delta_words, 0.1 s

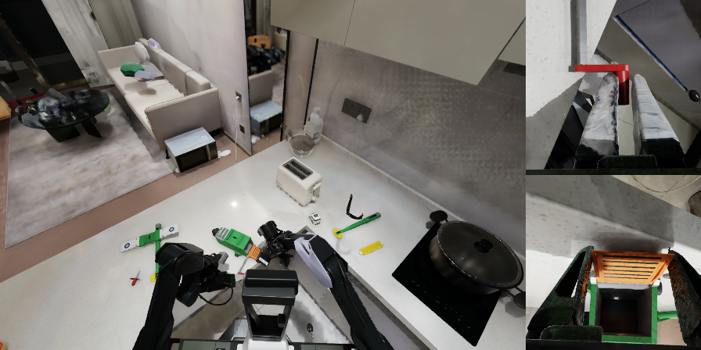R -14 945 425, -41 89 20, -44 0 -90, 53. L -96 932 327, 73 59 35, 69 -65 -33, 12. Camera 966, 0 72 70, 100 0 0

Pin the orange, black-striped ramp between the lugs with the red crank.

R right 0 close 13 L right 5 up 3 away 9 tipaway 1 close 4
